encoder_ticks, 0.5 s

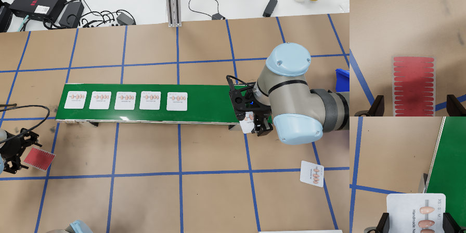R joints 91 -88 120 -123 -91 -98, 450 -240 127, 0 0 -100, 99 16 0, 72. L joints -49 -95 -134 -43 89 -28, 383 524 41, 0 0 -100, 93 -36 0, 79. Camera 173 -22 811, 41 4 -91, -2 -100 -5
3087,1050,3408,647,1017,933,72,1485,971,524,1562,3066,1724,79

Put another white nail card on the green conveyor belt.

3210,1157,3199,750,1015,1205,62,1485,971,524,1562,3066,1724,79
